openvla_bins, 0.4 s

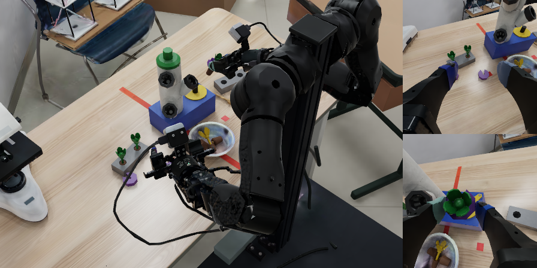R 40 -194 1431, -79 -2 61, 56 -41 72, 37. L -82 26 1206, -41 -43 80, 90 -32 29, 52. Camera 1126, 0 -67 -74

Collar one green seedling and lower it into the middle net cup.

115 136 84 136 86 140 0 128 128 128 128 128 128 133
